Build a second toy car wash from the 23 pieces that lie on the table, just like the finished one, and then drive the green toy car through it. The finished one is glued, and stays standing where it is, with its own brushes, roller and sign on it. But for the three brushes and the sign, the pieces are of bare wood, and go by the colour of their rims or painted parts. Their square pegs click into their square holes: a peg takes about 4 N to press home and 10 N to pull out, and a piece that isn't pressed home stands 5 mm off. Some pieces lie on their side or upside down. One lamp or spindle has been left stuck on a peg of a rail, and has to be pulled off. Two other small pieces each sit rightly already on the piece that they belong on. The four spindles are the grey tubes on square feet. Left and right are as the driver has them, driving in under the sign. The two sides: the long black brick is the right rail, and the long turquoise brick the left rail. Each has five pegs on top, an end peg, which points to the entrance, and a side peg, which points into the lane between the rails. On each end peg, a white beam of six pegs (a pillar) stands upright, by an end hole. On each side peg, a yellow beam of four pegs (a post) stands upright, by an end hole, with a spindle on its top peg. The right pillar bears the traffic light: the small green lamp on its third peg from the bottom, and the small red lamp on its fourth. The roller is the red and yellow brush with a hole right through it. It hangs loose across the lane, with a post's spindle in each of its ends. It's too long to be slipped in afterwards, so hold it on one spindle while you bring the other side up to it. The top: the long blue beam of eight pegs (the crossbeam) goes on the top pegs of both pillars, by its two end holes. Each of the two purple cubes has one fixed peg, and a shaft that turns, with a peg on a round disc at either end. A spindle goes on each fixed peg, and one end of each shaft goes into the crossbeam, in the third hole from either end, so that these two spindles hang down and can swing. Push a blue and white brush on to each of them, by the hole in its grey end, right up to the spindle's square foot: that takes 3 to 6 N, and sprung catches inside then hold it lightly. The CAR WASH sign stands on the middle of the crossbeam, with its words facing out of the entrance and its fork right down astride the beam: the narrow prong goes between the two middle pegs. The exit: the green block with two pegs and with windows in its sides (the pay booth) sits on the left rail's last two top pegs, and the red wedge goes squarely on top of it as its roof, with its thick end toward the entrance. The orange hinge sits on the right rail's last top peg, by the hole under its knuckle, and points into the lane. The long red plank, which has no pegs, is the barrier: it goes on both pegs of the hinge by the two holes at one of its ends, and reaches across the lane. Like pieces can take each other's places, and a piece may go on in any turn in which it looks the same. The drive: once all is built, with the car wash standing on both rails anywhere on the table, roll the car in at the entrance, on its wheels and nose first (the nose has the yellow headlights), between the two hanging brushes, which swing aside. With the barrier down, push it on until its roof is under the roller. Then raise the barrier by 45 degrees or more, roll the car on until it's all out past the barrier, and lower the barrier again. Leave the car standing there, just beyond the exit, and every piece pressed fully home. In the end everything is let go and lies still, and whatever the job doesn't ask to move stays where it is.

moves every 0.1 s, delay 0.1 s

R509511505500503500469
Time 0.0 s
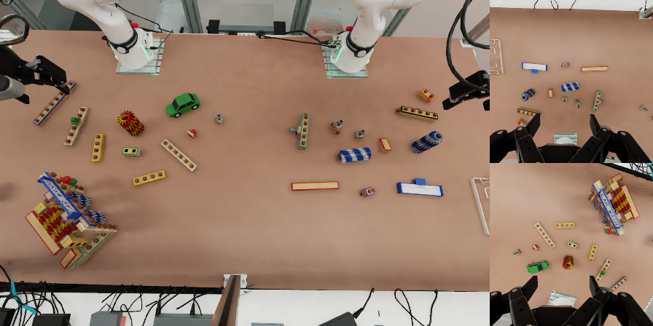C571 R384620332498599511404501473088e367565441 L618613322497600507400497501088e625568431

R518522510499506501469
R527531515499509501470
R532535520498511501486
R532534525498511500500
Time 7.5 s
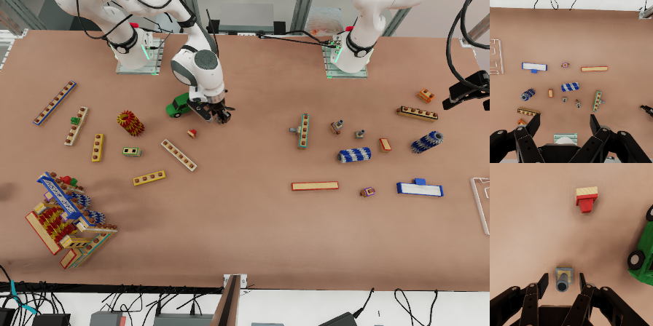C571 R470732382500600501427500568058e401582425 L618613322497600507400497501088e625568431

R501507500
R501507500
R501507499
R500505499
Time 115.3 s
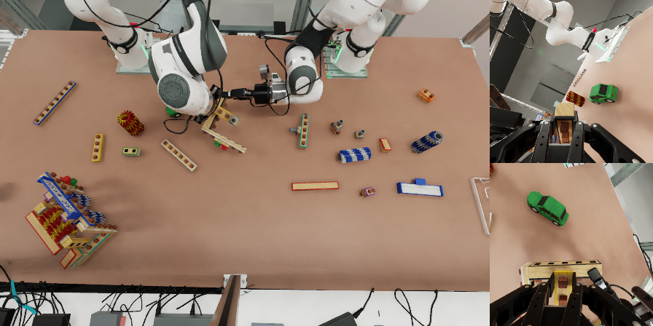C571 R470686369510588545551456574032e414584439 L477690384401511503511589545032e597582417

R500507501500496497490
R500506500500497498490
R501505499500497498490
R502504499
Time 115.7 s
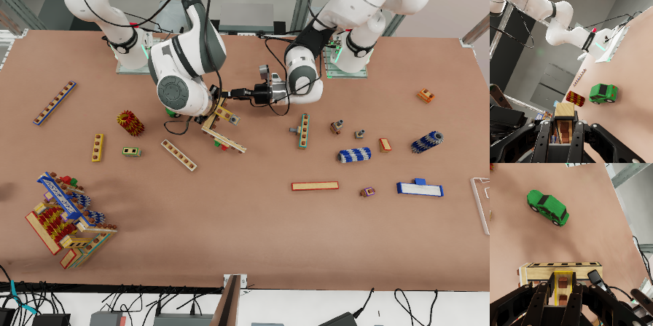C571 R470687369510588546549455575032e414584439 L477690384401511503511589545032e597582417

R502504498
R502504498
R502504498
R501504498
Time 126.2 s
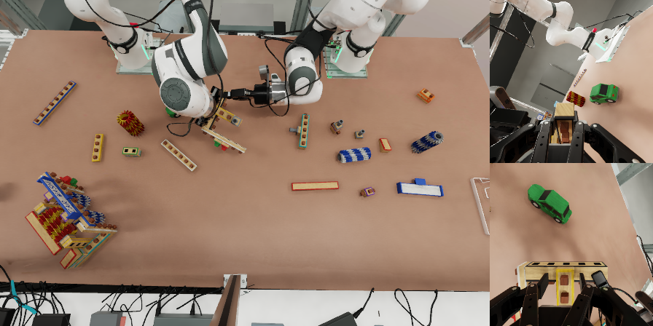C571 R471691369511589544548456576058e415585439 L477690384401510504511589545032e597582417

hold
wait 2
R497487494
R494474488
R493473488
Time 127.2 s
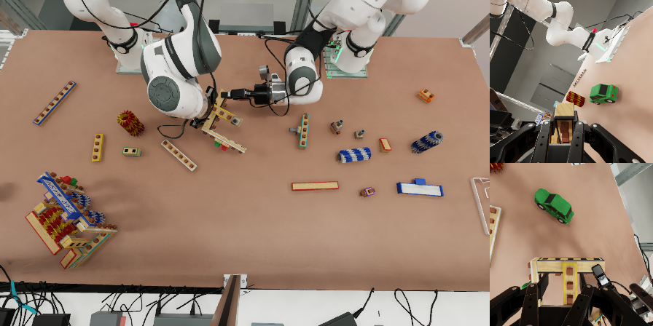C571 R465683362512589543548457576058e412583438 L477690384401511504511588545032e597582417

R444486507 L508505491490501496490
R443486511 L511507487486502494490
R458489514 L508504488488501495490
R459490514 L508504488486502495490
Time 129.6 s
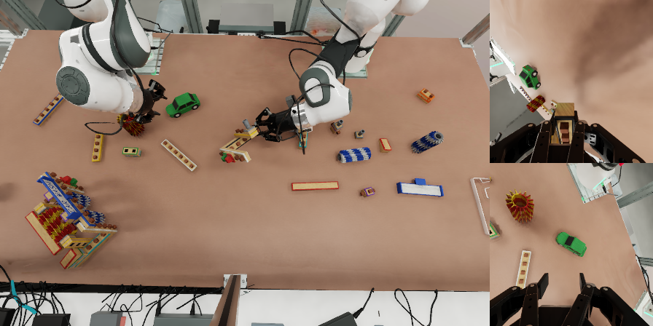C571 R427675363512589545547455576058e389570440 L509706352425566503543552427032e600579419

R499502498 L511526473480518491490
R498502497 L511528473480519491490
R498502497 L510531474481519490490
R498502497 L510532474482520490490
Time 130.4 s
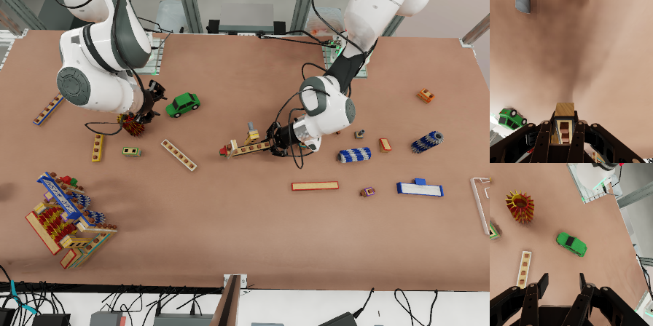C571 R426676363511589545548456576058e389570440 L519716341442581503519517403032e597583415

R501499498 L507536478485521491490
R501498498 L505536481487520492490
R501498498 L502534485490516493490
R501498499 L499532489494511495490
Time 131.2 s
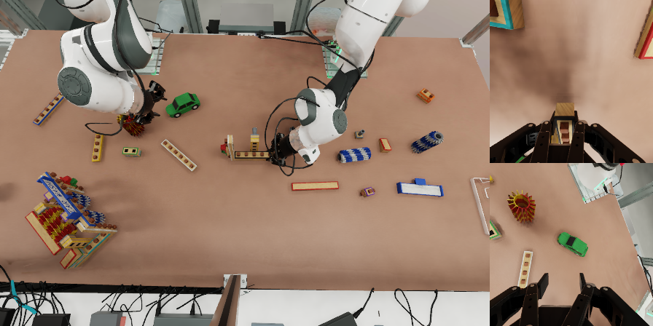C571 R426676362511589544548456576058e390570440 L523727335452588502497501400032e593589411

L495521495
L495520495
L495520495
L496520496
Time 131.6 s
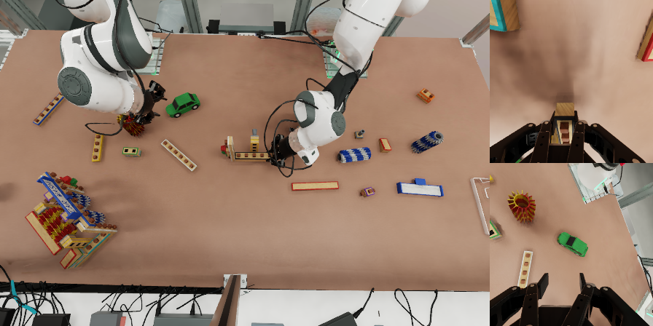C571 R426676362511589544548456576058e390570440 L523729335453588502497501400032e592591410

L496518496
L495516496
L495514496
L495514496
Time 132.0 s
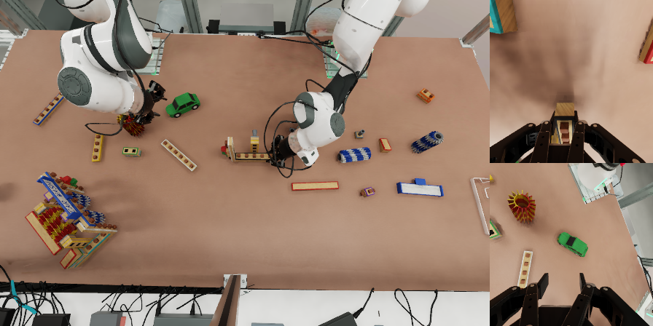C571 R426676363511589544548456576058e390570440 L523730335453588502496501400032e591592409

L495513497
L495510497
L496505498
L498502500
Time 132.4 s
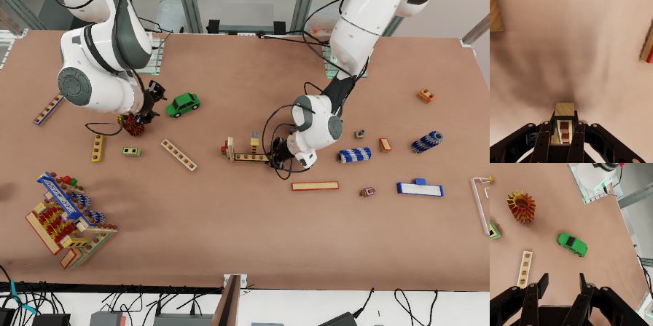C571 R426676363511589545548456576058e390570440 L522733334453588503494500400032e591594407

hold
hold
hold
L501501501500500500526
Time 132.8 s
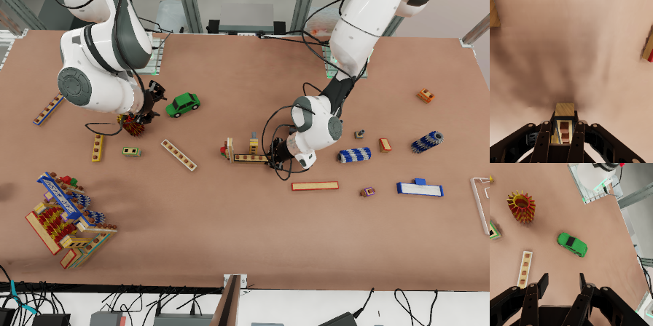C571 R426676363511589545548456576058e390570440 L522733334452588502495500400032e591594407

L501501501500500500526
L501501501500500500526
L501501501500500500519
L501499500500500500506
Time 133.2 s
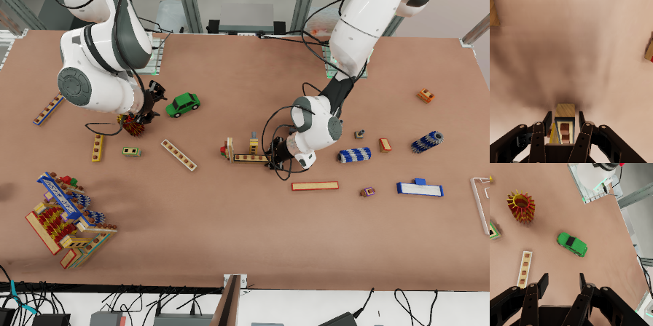C571 R427676363511589545548456576058e390570440 L522734334452588502495500400058e591594407

L501497499
L501497499
L501497500
L500497500
L500497501
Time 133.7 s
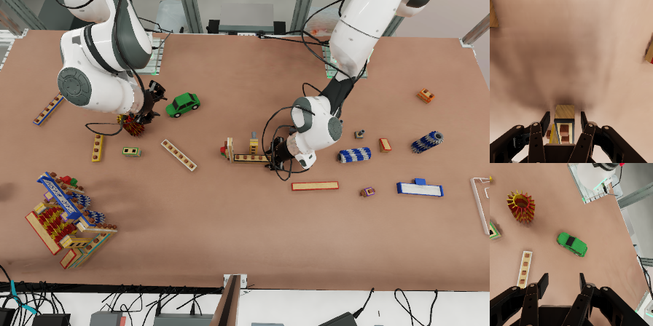C571 R427676363511589545548456576058e390570440 L522734334452588502496500400058e591595407

L500497501
L500498501
L500498502
L500498502
L500498502
L501498502
L501499502
L501500502
L501500503
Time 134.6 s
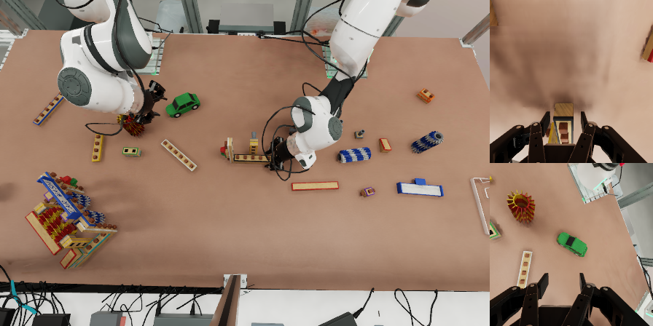C571 R427676363511589545548456576058e390570440 L522733334452587502496500400058e591594407

L501501503
L501501503
L501501503
L501500502
L501500502
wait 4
L508486500
L515472500499501499500
L520468500497509497500
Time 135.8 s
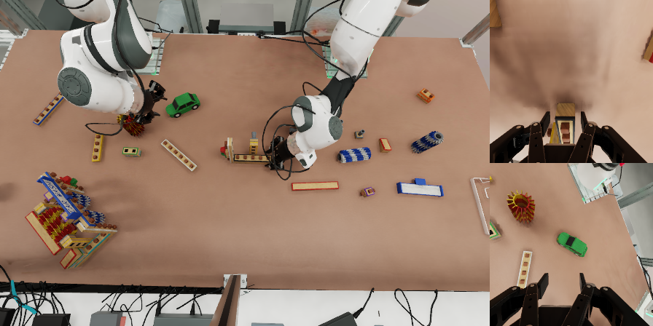C571 R427676363511589545548456576058e390570440 L522731334451587502495500400058e592592408

L523468502495516494500
L525475504493522492500
L524483506492525492500
L523489507492526491500
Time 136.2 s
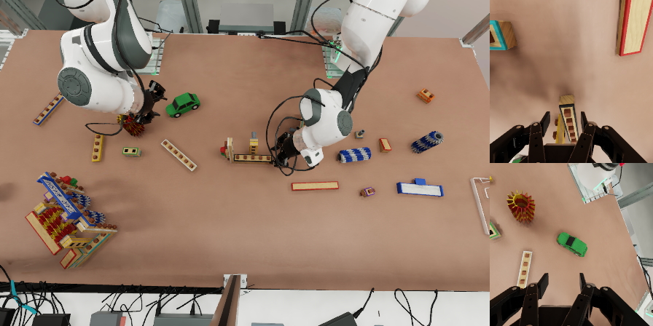C571 R427676363511589545548456576058e390570440 L528722335456590505478495403058e595587412

L523493508493527491500
L523493507493527491500
L524493507493527492500
L524492506494528492500
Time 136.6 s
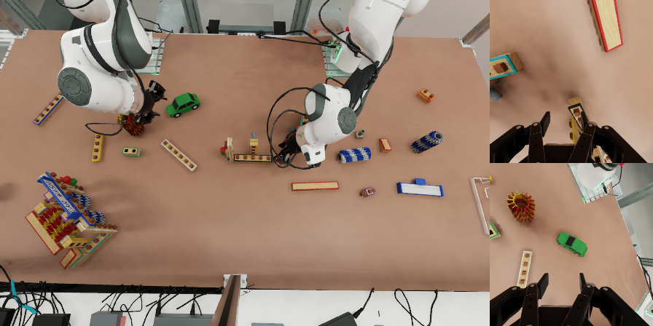C571 R427676363511589545548456576058e390570440 L534719337464593510453491412058e597584415

L525493507494528493500
L525493506494528493500
L526495506495528493500
L526496506495528493500
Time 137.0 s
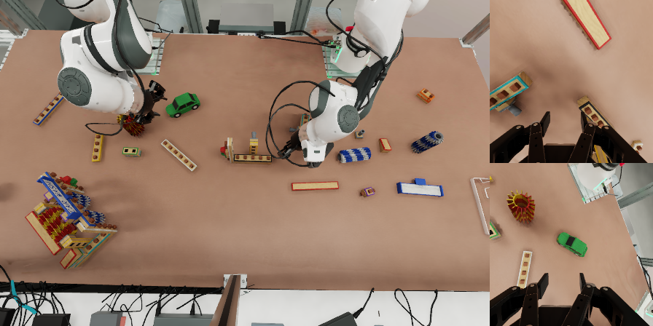C571 R427676363511589545548456576058e390570440 L540717341472595514430490429058e599582417

L526497505496528493500
L526498505496528494500
L527498505497529494500
L527498504498529494500
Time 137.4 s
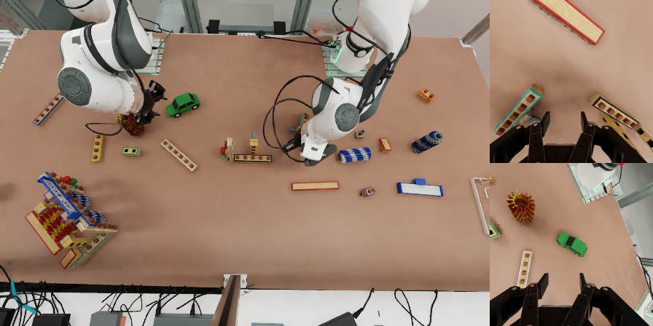C571 R427676363511589545548456576058e390570440 L546716344481596518413492451058e600580418

L528498504498529494500
L528498502499528495500
L528498502499528495500
L528498502500528496500
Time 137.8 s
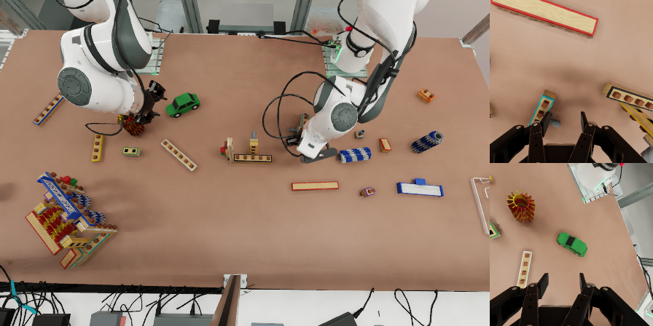C571 R427676363511589545548456576058e390570440 L552715347490597522403496477058e601579418

L527498502500529496500
L524502502501528496500
L521505502501525496500
L516507501501521497500
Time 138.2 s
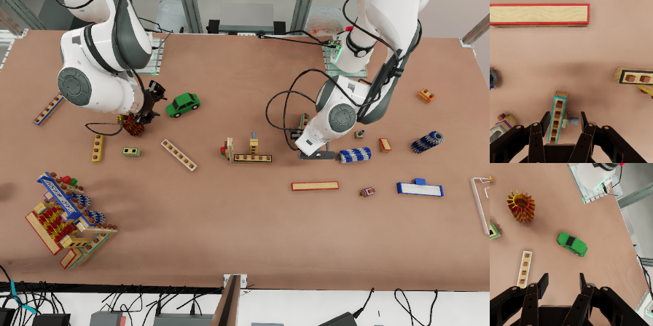C571 R427676363511589545548456576058e390570440 L559715350499597526400498504058e601579419

L511509498500514498500
L507511496499509498500
L505513495499505498500
L504514494498504498500
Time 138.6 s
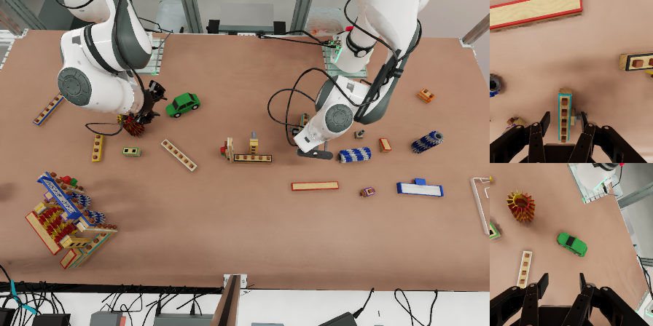C571 R427676363511589545548456576058e390570440 L561717352502596528401498514058e601579419

L504516492498503498500
L503515490497503498500
L502513488497503499500
L501511487497503499500
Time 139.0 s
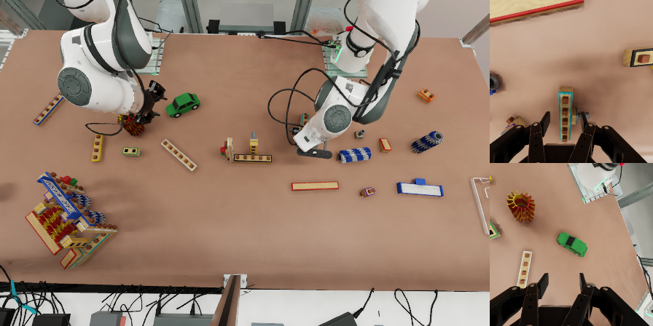C571 R427676363511589545548456576058e390570440 L562718354503596529401499514058e601579418

L501510486497503499500
L501509486497503499500
L501509486497502499500
L500508488497502499500
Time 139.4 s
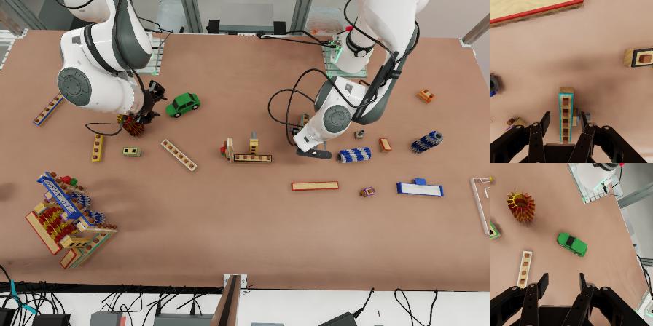C571 R427676363511589545548456576058e390570440 L562719352503596527401499516058e601580418

L499506490
L498503493
L498500495
L499499497
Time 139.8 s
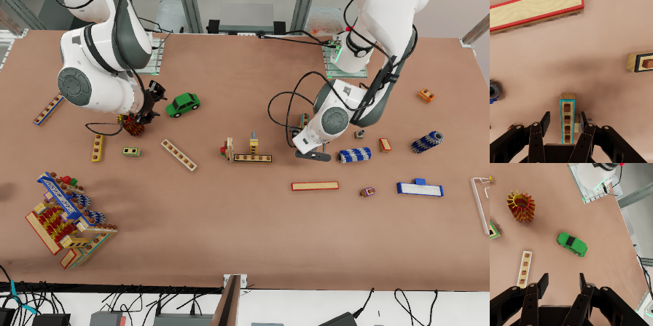C571 R427676363511589545548456576058e390570440 L562721350504597525401500517058e601581416

hold
hold
L501499502
L501499502
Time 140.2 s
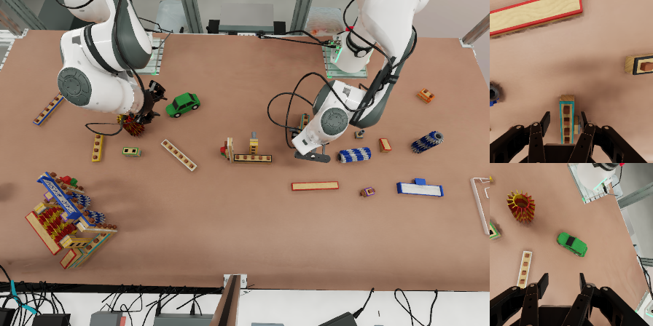C571 R427676363511589545548456576058e390570440 L562721350504597525402500517058e600581416

L501499502
L501499502
L501499502
L501499502
L501499502
L501499502
L501499502
L501499502
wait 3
L500507502
L500515503
L500521505
L499526505
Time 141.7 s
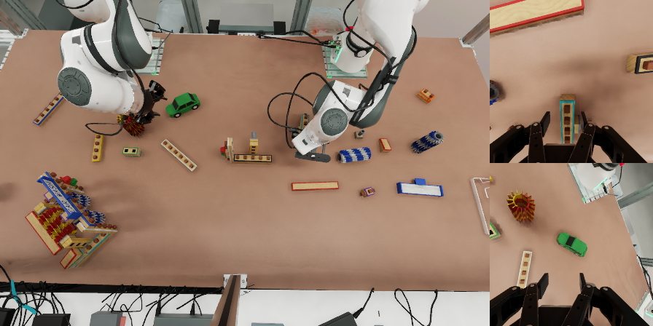C571 R427676363511589545548456576058e390570440 L562722351505596527401500517058e600582416

L498523503
L497522502
L497519501
L497517501
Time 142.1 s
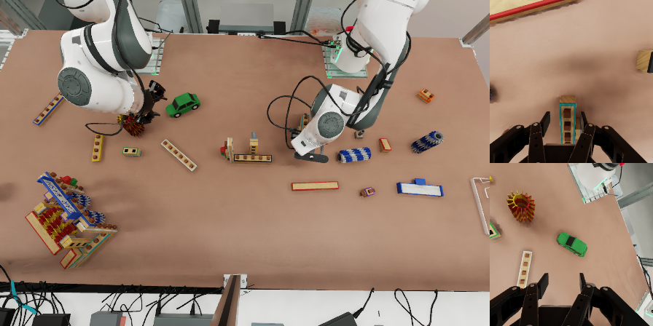C571 R427676363511589545548456576058e390570440 L563728352506596527401501517058e599583414

L497514500
L497514500
L496514500
L496514501
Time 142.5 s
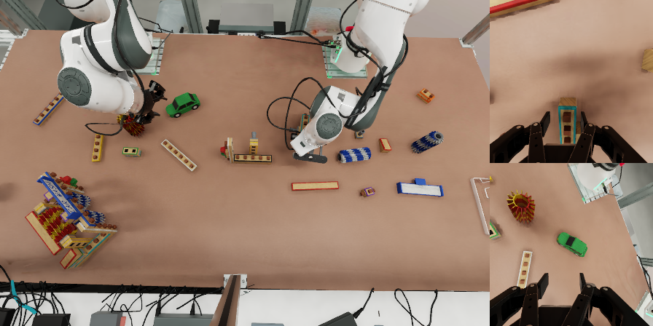C571 R427676363511589545548456576058e390570440 L563730353506596527401501517058e598584413

L496515501
L497512500
L497510500
L497508499
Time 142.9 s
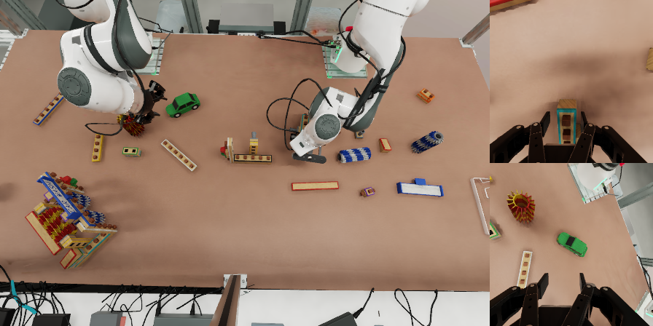C571 R427676363511589545548456576058e390570440 L563732353506596527402501517058e598585412

L496506499
L496506499
L496506499
L497505500
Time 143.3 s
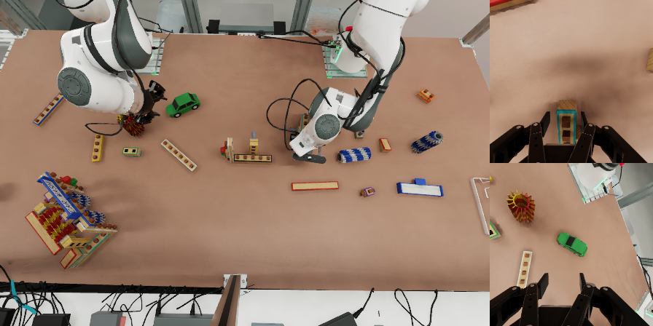C571 R427676363511589545548456576058e390570440 L563733353506596526402501517058e598585412

L498504500
L498502500
L498501500
L498500500
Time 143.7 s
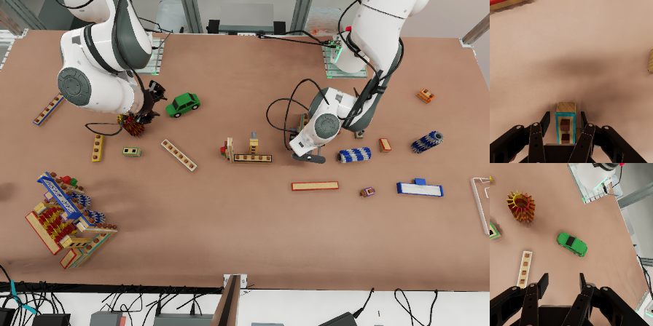C571 R427676363511589545548456576058e390570440 L563734353505597525402501517058e598586412

L498499500
L498499500
hold
hold
hold
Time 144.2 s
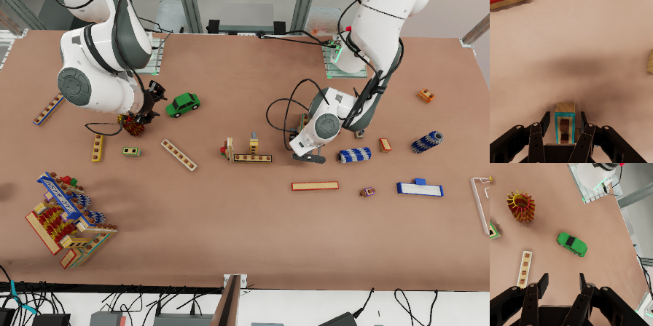C571 R427676363511589545548456576058e390570440 L562734353505597525401500516058e598586412

hold
L500499500501501500460
L500499500501501500460
L500499500501501500460
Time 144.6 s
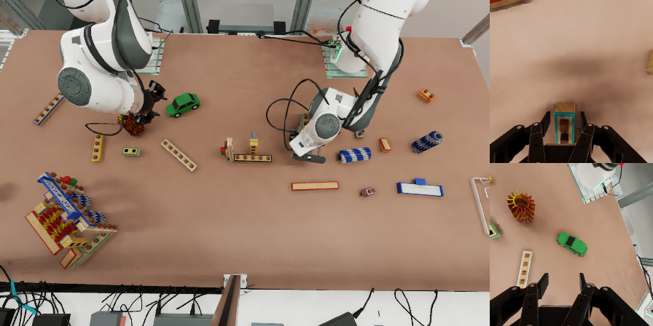C571 R427676363511589545548456576058e390570440 L562734353504597525401500516041e598586412

L500499500501501500460
L500499500501501500467
L500499500501501500467
L500499500501501500467
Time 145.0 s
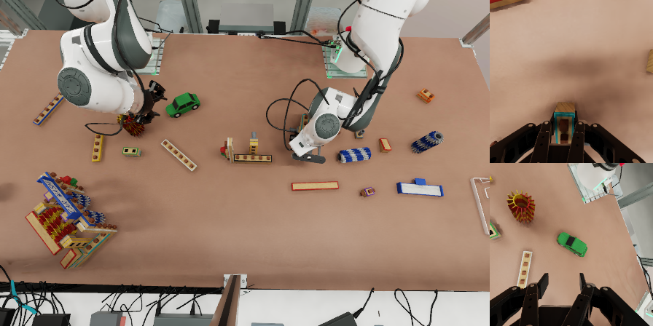C571 R427676363511589545548456576058e390570440 L562734353504597525401500517032e598586412

hold
hold
hold
hold
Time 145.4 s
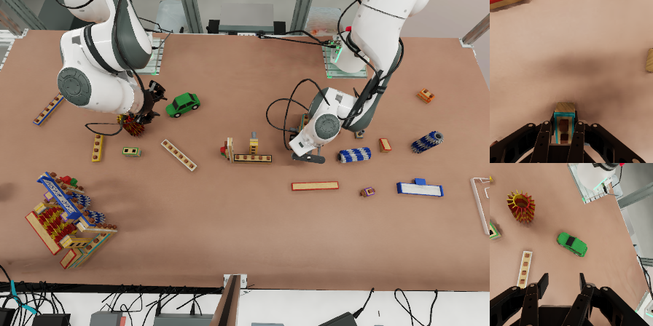C571 R427676363511589545548456576058e390570440 L562734353505596526402500518032e598586412

R508501500495494498500
R516502500490488496500
R524502501485483494500
R528501506484480493500
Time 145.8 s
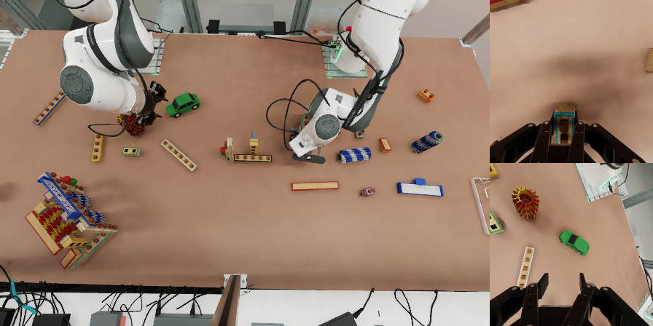C571 R429677360510592539540460583058e389569441 L562734353505596526402500517032e598586412

R530498511484479491500
R528497512485478490500
R527496512485478490500
R526496512486477490500
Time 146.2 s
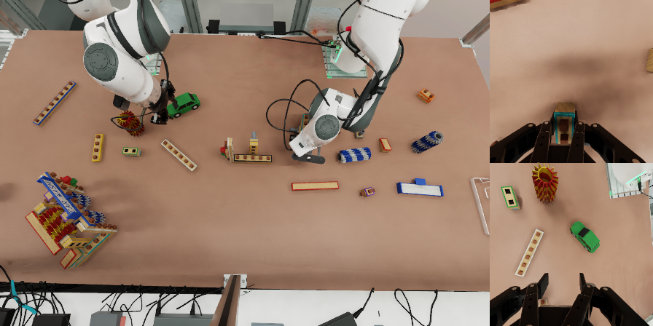C571 R438678361508596525519473594058e384567444 L562734353505596526402500518032e598586412

R527496512486477491500
R528497511487476491500
R528498511487476492500
R528498510486475493500
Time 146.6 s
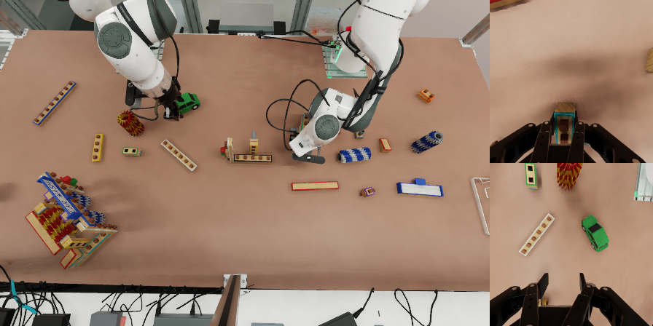C571 R445679361510598514496486599058e379566445 L562734353505596526402500518032e598586412

R528498509486475493500
R529497510487475493500
R529497511488474494500
R528497510488474494500
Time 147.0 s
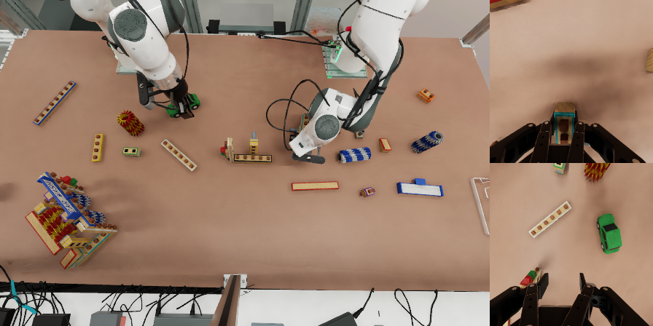C571 R453680362512599504472500596058e377565446 L562734353505596526402500518032e598586412

R529497510488474495500
R529497510487474495500
R529497510487474495500
R529497509488474495500
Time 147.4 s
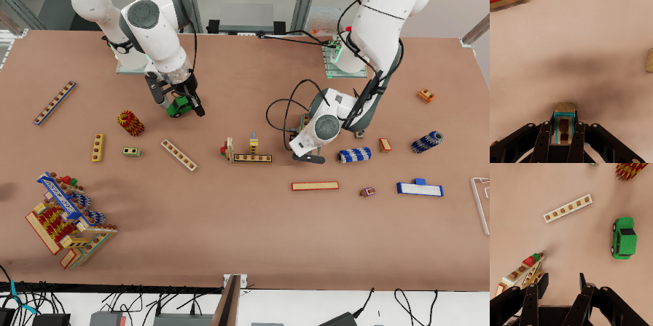C571 R461680362515599495449512585058e378565447 L562734353505596526402500518032e598586412

R528498509488474495500
R528498508488474496500
R529499508488474496500
R530500508488474497500
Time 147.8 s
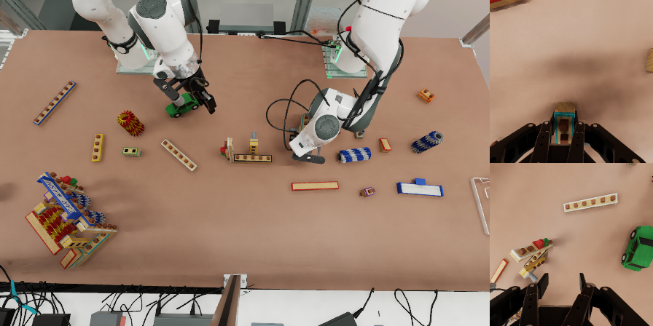C571 R468680364521597488429523567058e379565448 L562734353505596526402500518032e598586412

R531501507488475497500
R532502506488475497500
R531503505488477497500
R528503504489479497500
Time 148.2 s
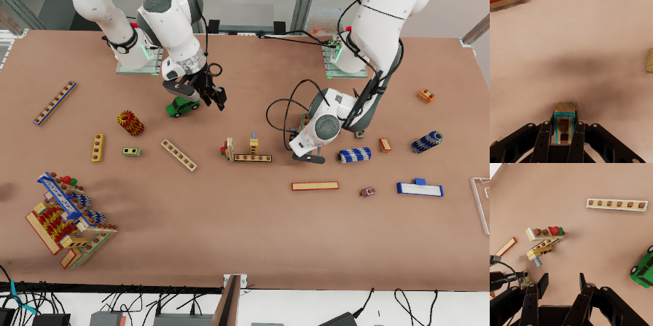C571 R476680365527595484416532544058e382566449 L562734353505596526402500518032e598586412

R525502504490483497500
R518501503493488498500
R515500503494491498500
R514499503495491498500
